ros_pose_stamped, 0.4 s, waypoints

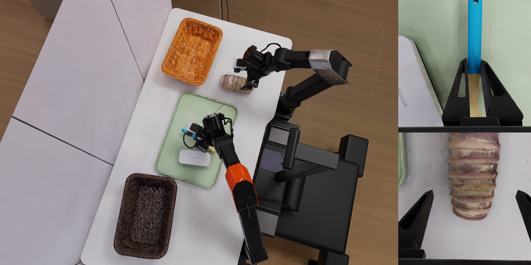R 226 -330 82, 38 2 -93, 5 -100 0, 88. L 349 -38 41, 53 -9 -85, -18 -98 -1, 13. Camera 282 225 1260, 5 -23 -97, -96 -29 2
right_pose: {position: {x: 0.2263, y: -0.3299, z: 0.0821}, orientation: {x: -0.981, y: -0.026, z: -0.192, w: 0.007}}
right_gripper: {position: 0.0878}
left_pose: {position: {x: 0.3488, y: -0.0377, z: 0.0411}, orientation: {x: 0.957, y: -0.087, z: 0.277, w: 0.021}}
left_gripper: {position: 0.0134}

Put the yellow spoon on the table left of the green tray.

right_pose: {position: {x: 0.2262, y: -0.3299, z: 0.0818}, orientation: {x: -0.981, y: -0.026, z: -0.192, w: 0.007}}
right_gripper: {position: 0.0876}
left_pose: {position: {x: 0.3457, y: -0.0340, z: 0.0732}, orientation: {x: 0.954, y: -0.084, z: 0.286, w: 0.032}}
left_gripper: {position: 0.0000}
